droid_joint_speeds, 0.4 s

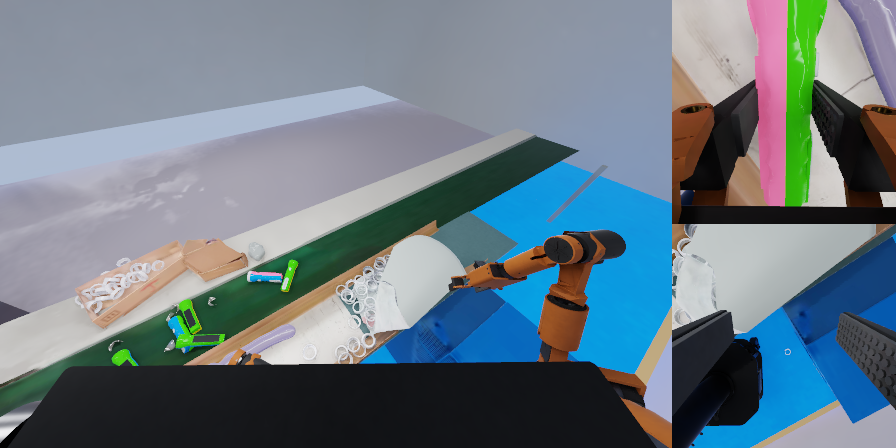R joints 122 -67 -83 -117 30 134 9, 374 -401 334, 27 2 -96, -3 -100 -3, 72. L joints -57 -106 126 -116 42 99 -111, 170 287 72, -1 20 -98, 100 -1 -1, 35. Torso joints 90. Base. Camera 58 -1 950, 70 -1 -72, -1 -100 0

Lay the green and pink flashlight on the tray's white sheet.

[0.00, 0.00, 0.00, 0.00, 0.00, 0.00, 0.00, 0.01, -0.05, 0.11, 0.03, 0.11, -0.12, -0.07, -0.20, 0.68, 0.000, 0.000, 0.000, 0.000]
